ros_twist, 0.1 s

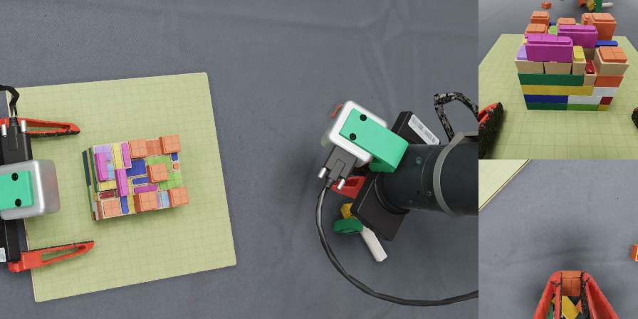R 359 -200 61, 13 17 -98, 83 -56 2, 14. L 356 57 9, 10 -93 -34, -99 -11 0, 98. Camera 303 190 704, 10 -39 -91, -5 -92 39

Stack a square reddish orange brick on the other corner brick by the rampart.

right_twist: {linear: {x: 0.043, y: 0.285, z: 0.072}, angular: {x: -0.07, y: 0.03, z: 1.43}}
right_gripper: {position: 0.000}
left_twist: {linear: {x: 0.000, y: 0.000, z: 0.000}, angular: {x: 0.00, y: 0.00, z: 0.00}}
left_gripper: {position: 0.098}
